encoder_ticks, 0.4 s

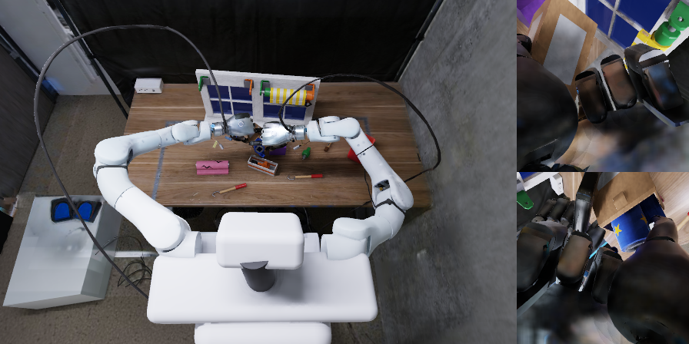R joints -14 -49 -37 -103 -55 58 1, 480 12 266, 30 41 -86, -6 -89 -45, 55, tips -28 -130 246, -27 -198 247, -5 -142 145, 20 -138 143, 37 -147 131. L joints -46 55 132 -99 41 -10 34, 559 38 219, 38 -34 -86, 39 -78 48, 53, tips -47 136 233, -48 202 231, -20 155 132, 0 156 130, 15 166 116. Camera -180 -10 1308, 46 2 -89, 2 -100 -2
1888,1485,1624,880,1423,2705,2057,55,-28,-130,246,-27,-198,247,-5,-142,145,20,-138,143,37,-147,131,1521,2672,3548,922,2517,1937,2435,53,-47,136,233,-48,202,231,-20,155,132,0,156,130,15,166,116

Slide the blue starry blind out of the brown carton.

1884,1492,1618,886,1415,2703,2054,38,-25,-136,245,-24,-190,246,-5,-142,145,21,-138,143,37,-147,131,1521,2672,3547,922,2517,1937,2435,30,-47,136,233,-49,202,231,-20,155,132,0,156,130,15,166,116
